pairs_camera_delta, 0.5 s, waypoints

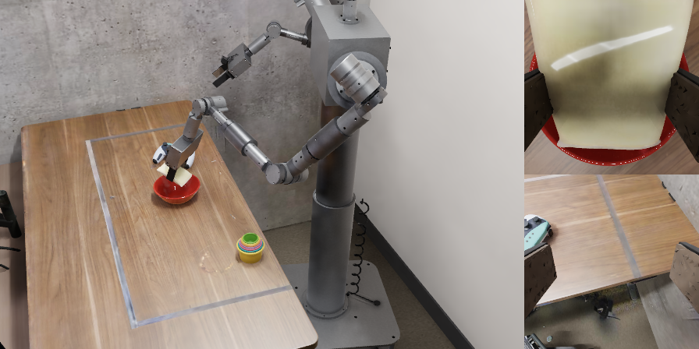R -181 -385 2394, -76 55 33, -7 -58 81, 78. L -298 -9 2065, -34 68 65, 40 -52 75, 64. Base. Camera 1267, 0 -83 -56

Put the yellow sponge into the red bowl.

R: position x=+0 y=+1 z=+0 rotation rx=-0.1 ry=-0.1 rz=+0.0 | L: position x=-4 y=+3 z=+6 grip=-4 | base forward=+0 left=+0 turn_left=+0.0
